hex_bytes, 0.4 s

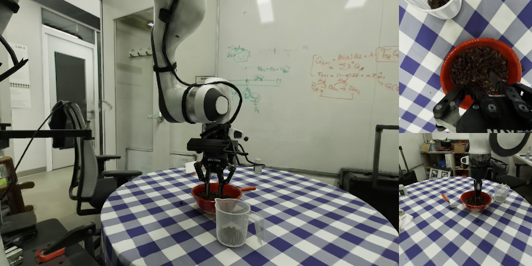R 50 244 635, -1 100 -1, -95 -1 30, 34. Camera 298, 0 9 100, 100 -2 0

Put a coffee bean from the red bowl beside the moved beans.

7FF8008068008008009EA
